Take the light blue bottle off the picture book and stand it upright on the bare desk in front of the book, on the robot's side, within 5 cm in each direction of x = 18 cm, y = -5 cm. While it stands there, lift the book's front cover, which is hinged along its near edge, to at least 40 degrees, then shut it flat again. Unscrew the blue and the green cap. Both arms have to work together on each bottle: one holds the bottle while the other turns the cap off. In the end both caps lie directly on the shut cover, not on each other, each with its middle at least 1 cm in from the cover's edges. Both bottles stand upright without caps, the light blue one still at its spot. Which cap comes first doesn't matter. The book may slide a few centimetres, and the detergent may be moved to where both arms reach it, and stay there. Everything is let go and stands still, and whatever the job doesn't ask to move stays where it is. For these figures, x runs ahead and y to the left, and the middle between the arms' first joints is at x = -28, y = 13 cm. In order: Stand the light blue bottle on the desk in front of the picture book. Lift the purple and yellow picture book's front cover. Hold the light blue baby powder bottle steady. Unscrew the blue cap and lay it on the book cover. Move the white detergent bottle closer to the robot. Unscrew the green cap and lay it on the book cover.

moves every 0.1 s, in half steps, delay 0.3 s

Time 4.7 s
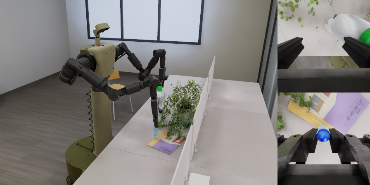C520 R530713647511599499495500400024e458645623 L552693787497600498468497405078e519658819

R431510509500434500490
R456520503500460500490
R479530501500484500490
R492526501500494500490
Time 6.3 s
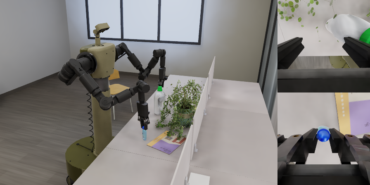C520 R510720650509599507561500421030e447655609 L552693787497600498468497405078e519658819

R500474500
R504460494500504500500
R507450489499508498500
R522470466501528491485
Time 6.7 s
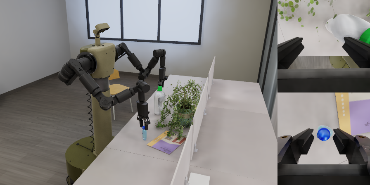C520 R510719650509599506561500421042e447655608 L552693787497600498468497405078e519658819

R534492447501544485485
R542508429501556480472
R549514420502562478486
R550520411501564478486
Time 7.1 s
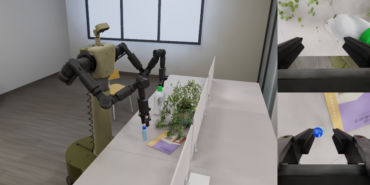C520 R512711647512599506552499415040e448653607 L552693787497600498468497405078e519658819

R552520410501564478500
R555522407502564478493
R557524402502564478500
R557526400501564478500
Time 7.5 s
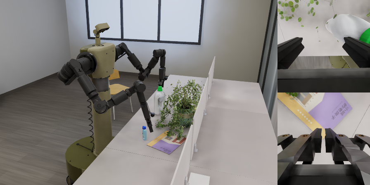C520 R522714630528596497509495401007e441658602 L552693787497600498468497405078e519658819

R556528403501562478500
R544540428500546483500
R530552448500532489500
R514562475500518496500
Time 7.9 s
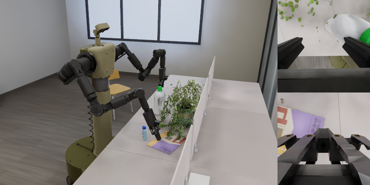C520 R534718609539590481460498408000e438663604 L552693787497600498468497405078e519658819

R504566492499506498500
R500552500
R500534500
R501516502
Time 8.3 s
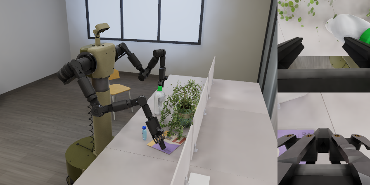C520 R541730597541586471437503422000e437665609 L552693787497600498468497405078e519658819

R501504502
hold
hold
hold
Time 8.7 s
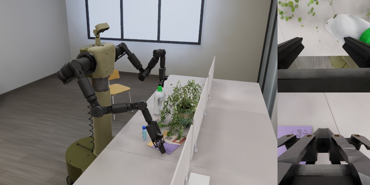C520 R541736597541586471437503422000e436667610 L552693787497600498468497405078e519658819

R495508504
R491514510
R495514510
R503510508
R507508506
R507506506
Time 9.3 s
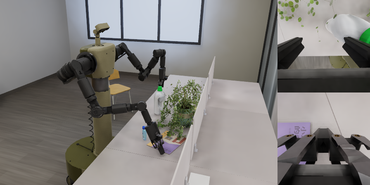C520 R539739598540587471437503422000e435667611 L552693787497600498468497405078e519658819

R505504509
R505504509
R507502508
R507502508
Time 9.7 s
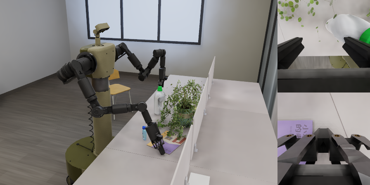C520 R540740600541587470437503422000e436667612 L552693787497600498468497405078e519658819

R507502508
R508500510
R507498508
R507500506
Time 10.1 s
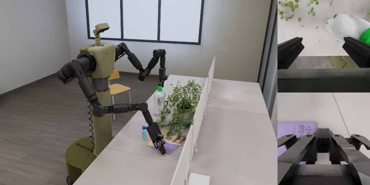C520 R542740601541586470437503422000e438667614 L552693787497600498468497405078e519658819

R507494506
R507486506
R506484504
R506484504
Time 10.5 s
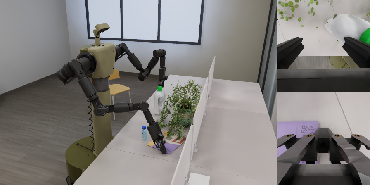C520 R543740603541586470437503422000e439666615 L552693787497600498468497405078e519658819

R497490499
R491496493
R493506494
R496516495
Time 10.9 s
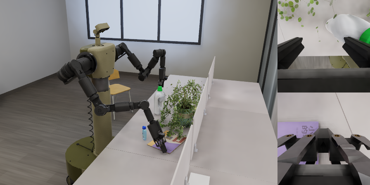C520 R544738604540587471437503422000e440665615 L552693787497600498468497405078e519658819

R503512503
R509506507
R512502510
R512500510
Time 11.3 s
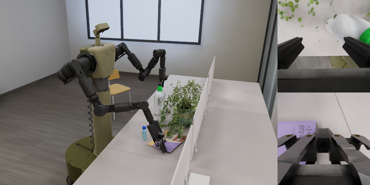C520 R543739603541586471437503422000e439666615 L552693787497600498468497405078e519658819

R509492507
R507484506
R506482504
R505484502
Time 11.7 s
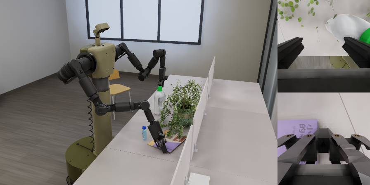C520 R544740604540587470437503422000e440665616 L552693787497600498468497405078e519658819

R505482502
R505482502
R494488496504502499514
R484494487505502496506
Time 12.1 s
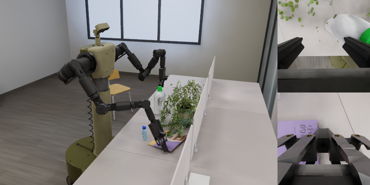C520 R546737605540587470437503422000e442664616 L552693787497600498468497405078e519658819

R488496485527500480515
R498496488548500463509
R506500487559502452532
R515502499564500449527
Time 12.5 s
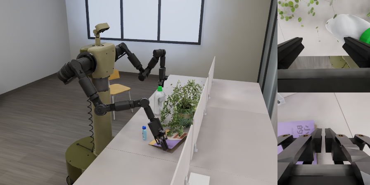C520 R545734605544586476437510423007e437666613 L552693787497600498468497405078e519658819

R511502500551502460530
R509502497537504473515
R505502502519502487509
R502500499508504497500
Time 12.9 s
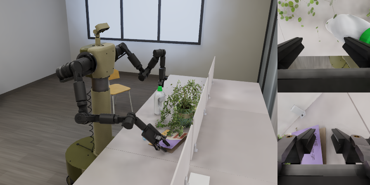C520 R547734604571570509450559436038e417675601 L552693787497600498468497405078e519658819

hold
hold
hold
hold
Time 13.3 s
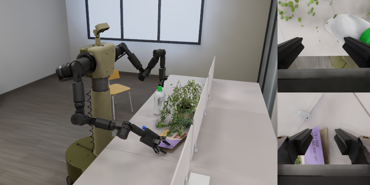C520 R548734605577562516455570445048e412676600 L552693787497600498468497405078e519658819

R511498502501496497500
R523496504503492497500
R531494520505494496500
R536496534
R530498534
R520500527
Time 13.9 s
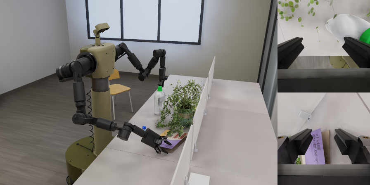C520 R551734604577561519457571444048e414675600 L552693787497600498468497405078e519658819

R507490514503498497500
R498482507507498495500
R495468504514500491500
R491458503519500487500
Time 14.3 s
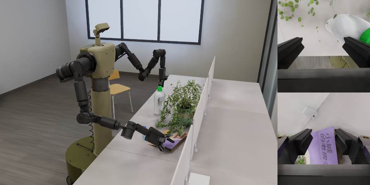C520 R556734611578560521459573445048e420675604 L552693787497600498468497405078e519658819

R483448506524500485500
R478440510525500482500
R473440514525500482500
R470444516524500485500
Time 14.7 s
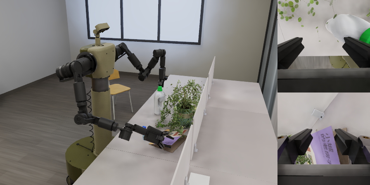C520 R555726612582550527466582453048e416676604 L552693787497600498468497405078e519658819

R468452518514500491500
R468456523
R475470518
R483482511
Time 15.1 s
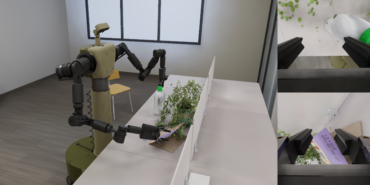C520 R550714616587535535476592468048e407680605 L552693787497600498468497405078e519658819

R491492505
hold
hold
hold
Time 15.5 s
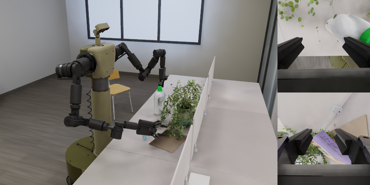C520 R546708619587534535477592469048e401681604 L552693787497600498468497405078e519658819

R492512503500500500514 L500488506500500500496
R483522506500500500514 L499478513
R474540510497500503511 L499454522500500500489
R472552510496500506500 L500434530499502498491e531454531
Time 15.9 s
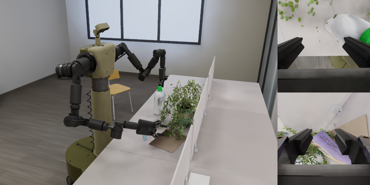C520 R545708619587534535477592468049e401681604 L552693787497600498468497405078e520658819

R500558494477500517500 L515426505493508494492e538442533
R528560477461498527500 L527426481491514493500
R535548462445498535500 L533432445487520488500
R526546456437498543500 L535436423486524484500e532442499
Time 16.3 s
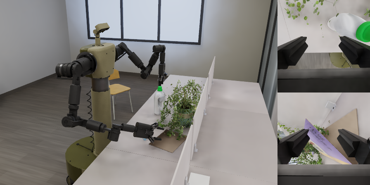C520 R541718621585540534472589465060e399681605 L552683791498600497467497406066e524652821

R525546452432498542500 L520462399484526485500e521460499
R525550463435498543500 L506486385484528485500
R520552478439498542500 L491506378486528484500
R517548487442500539500 L484516376486526484500
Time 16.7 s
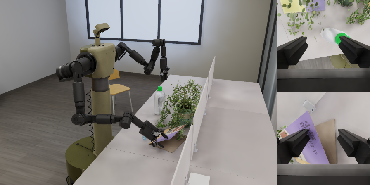C520 R546729612570571512452558435060e416675602 L559669778506599487452492413066e530642820

R509536497459498528500 L476526377484526487500e485530465
R506520504477498517500 L473530380484524487500e482532468
R500500500490500508500 L466536385486524486500
R498476501 L460542387486522486500
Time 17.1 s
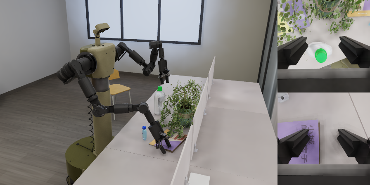C520 R549740608546586478441511420060e439666614 L557671753513596475435489425066e529643814

R487454505 L453548391484520487500
R481430511501504502500 L447552396484518487500
R464420535509514507500 L444556401484518487500
R448418556515522512500 L442558402484518485500
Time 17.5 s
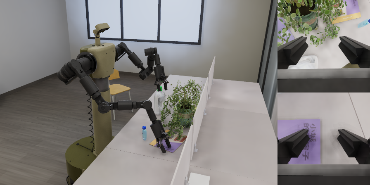C520 R549740608541587472441501419061e444662619 L551677731517591463423489437066e525650808

R440420569518526515500 L441560405484516485500
R437424572521528516500 L439558405486516486500e426564474
R434430576521530518500 L441558405486516486500e415564467
R433434578522530520500 L440558401485516488500
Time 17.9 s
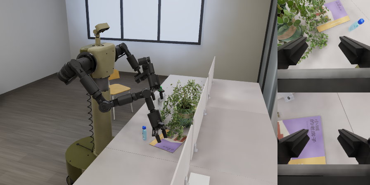C520 R539723616531591474431503427061e447660620 L538690707521583449413492451066e515663804

R429454584524532519496 L437562406482516487500
R421472587526534518500 L437562410480514486500e397556493
R427490578521528518493 L433572422471510485500e363568517
R440500567518524515500 L429578430463506486500
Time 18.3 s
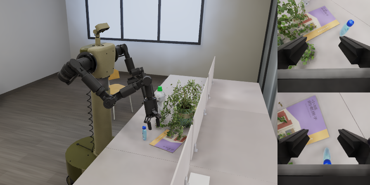C520 R525708632514598484416503446061e452655628 L526702686522575437407496463065e499675801

R459502545512516510500 L434580454465502487500
R474502527507508506500e497504497 L441568467466500489500e360526531
R488502513e499500485 L458550479476500492500e389512511
L472530487484500497500
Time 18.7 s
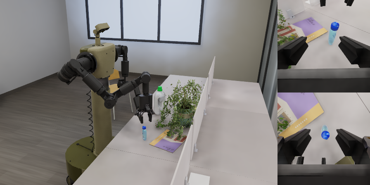C520 R512706646502600496407500464054e453655635 L514714670525558422405499470065e478685804

L489512493493500498500
L497504499
hold
hold
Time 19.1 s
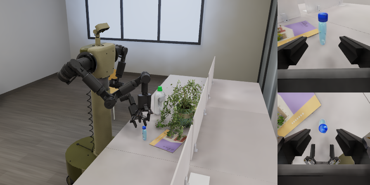C520 R509706650499600499406499467054e452656635 L505725666527541413405500470065e456689808

hold
R502502499 L503508490
R502506499 L506518483
R500516500502500499495 L515532467500500500490
R500524500502502499495 L522540451499500498490
R501530502500502500494 L522530445497500499490
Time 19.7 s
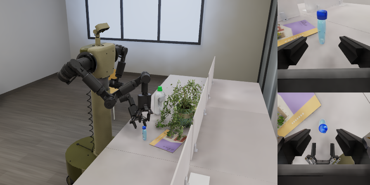C520 R509706650499600499406499467054e452656635 L505727664527541413405500470065e456688806

R503534501e494506483 L518518446
R500532500e495506481 L514510458e517486453
R499528496 L510506469e515488467
R500526500 L506502483501502497460
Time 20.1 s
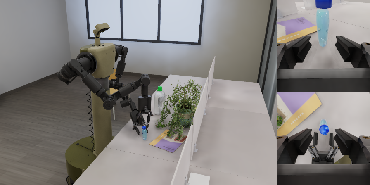C520 R509711651500600500405500468048e451658635 L509735655528541413405500470053e456686795

R500524500 L504500494502502499460
R500516500 L502500499500500500460
R500510500 L500500500500500500474e492500496
R500506500500500500460 L502498499500500500474
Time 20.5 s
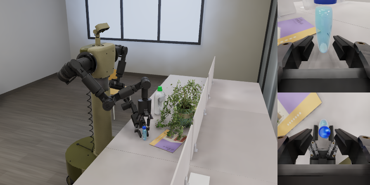C520 R510717651500600500405500468048e449659633 L510736649527540413405500470034e459684789

R500504500500500500460e503496486 L500500500499498503475
R499502498500500500464e503496486
R499502498501498502477
R500500500500500500477
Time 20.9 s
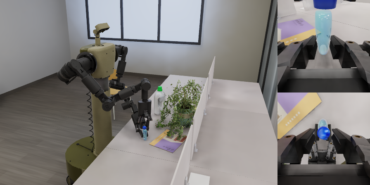C520 R510719651500600500405500468030e449660632 L511735649527540413405500470025e459684788

R500500500500500500477
hold
hold
R500500500500480500490
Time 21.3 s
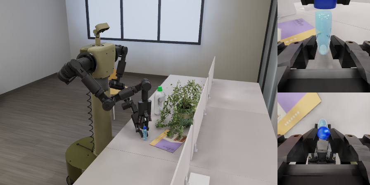C520 R509719651499600500406500467024e449659631 L511735649528540413405500470025e459684788

R500500500500460500490
R501500497500432500490
R502500499500408500490
R501500497500398500490
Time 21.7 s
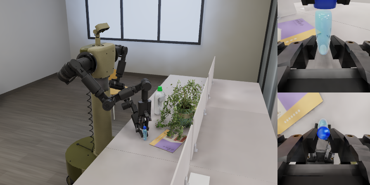C520 R509719651500600500410500457024e449659629 L511735649528540413405500470025e458684788

R501500497500396500490
R501500497500402500490
R500498500499406498490
R500496500500412500490
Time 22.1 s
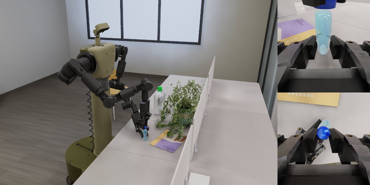C520 R510719650499600500459500409024e451656623 L511735649528540413405500469025e458684788

R502492499500416500490
R502488499500434500490
R500486500500452500490
R500476500500472500490
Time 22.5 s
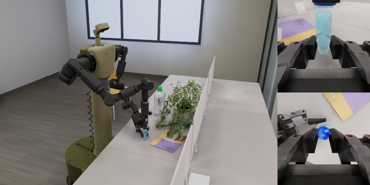C520 R510718650500600499528500404024e453651617 L512735650528540413405499469025e458684788

R500466500502486499490
R500470500500494500490
R500478500
R500488500
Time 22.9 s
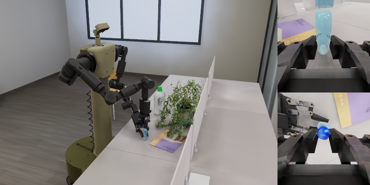C520 R510715650500600500556500417024e454648614 L511735649528540413405500470025e458684788

R502496499
hold
hold
hold
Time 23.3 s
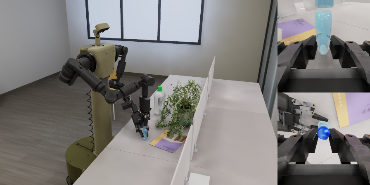C520 R510711649500600499557500418024e455646614 L511735649528540413405500470025e458684788

R510500492502510499490 L500500500500500500535
R522502485502520499490 L500500500500500500535
R543510467500540500490 L500500500500500500532
R561518452499558498490 L499500503500500500513
R565552450501558497490 L496494512
R563582451502552499490 L492490524
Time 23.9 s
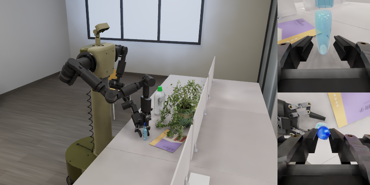C520 R512711648500600500551500414024e455646614 L511735649528540413405500470046e458684788

R549596460500540500490 L485484546e513518563
R538596471500530500490 L480476561e515520580
R520576486500516500490 L483482551
R506552498 L486488537
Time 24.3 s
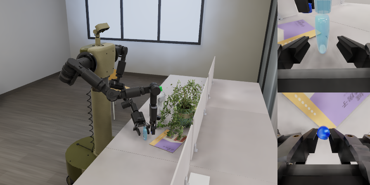C520 R526725637501600500509500400024e458643618 L510733653528540412405499469058e458685793

R501532502 L494494519
R500520500 L498500507
R500510500
hold
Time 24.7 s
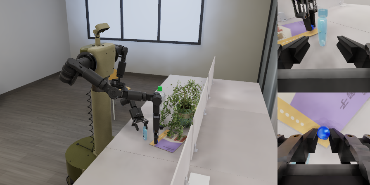C520 R530739634501600500498500400024e460641623 L507729662528540413405500470058e460688804

hold
hold
R500500500500500500522 L498498511500504500500
R500500500500500500522 L496496525
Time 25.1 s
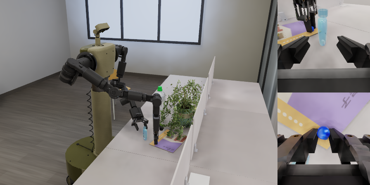C520 R530740634501600500498500400024e461641624 L507729662528540413405500470058e461688806

R500500500500500500521 L496496557499510498500
R500500500500500500507 L490494583497516499500
R500490500 L489496609498518501506
R500478500 L488492622498520501506
R498452501500504500500 L488492628497522499507
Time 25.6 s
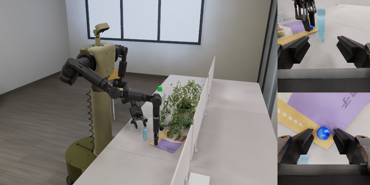C520 R530740634502600500498500400043e461641624 L505728668524539411403499474058e465689813

R497432499500506500500 L486492629497522499505
R488412496500522500510 L486494629497522499506
R479398495501538502510 L486492629497522499505
R477408496501536502513 L487492631498522501506
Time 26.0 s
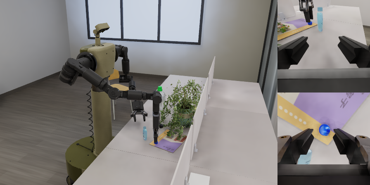C520 R529734635501600500497500400043e460641622 L502726695509537407401499490064e481680844

R482420496500532500508 L486492629498522501505
R489446498500520500507 L488492628497522499506
R494468500500512500505 L488490628497522499505
R497486499500506500500 L499490629499526498505
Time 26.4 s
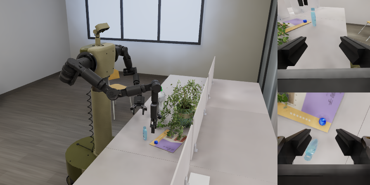C520 R526714634500600500472500404054e459641617 L499724722493534406400499507068e489664865

R500496500 L507490629500530500500
L527486624501534497500
L541484621501536497500
L559482613503538497500e543488473
